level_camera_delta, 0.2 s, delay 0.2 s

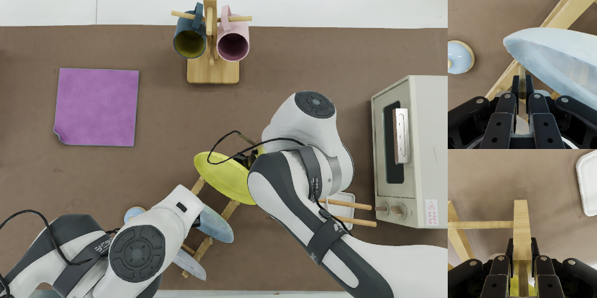R 69 769 1, -23 90 -37, 83 -2 -56, 19. L -111 730 -82, -1 100 1, 100 1 7, 9. Camera 875, 1 99 12, 100 -1 0

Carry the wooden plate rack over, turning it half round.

R499525509501494502481 L502533504498496499491
